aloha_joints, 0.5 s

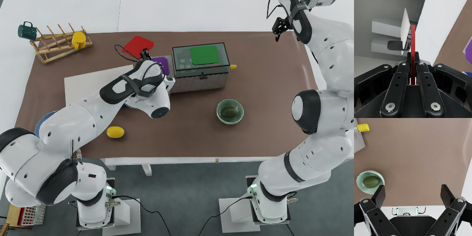R joints 3 1 -9 -89 -2 84 -3, 528 -454 353, -11 -3 -99, -1 -100 3, 87. L joints -12 -21 -34 -141 97 134 -52, 515 145 309, 96 21 -17, -11 -27 -96, 7. Camera -230 27 1163, 44 -1 -90, -2 -100 0
[-0.202, -0.363, -0.587, -2.457, 1.688, 2.332, -0.900, 0.08, 0.053, 0.021, -0.151, -1.552, -0.031, 1.459, -0.059, 1.00]

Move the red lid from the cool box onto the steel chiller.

[-0.209, -0.385, -0.621, -2.522, 1.756, 2.287, -0.928, 0.00, 0.053, 0.021, -0.151, -1.552, -0.031, 1.459, -0.059, 1.00]
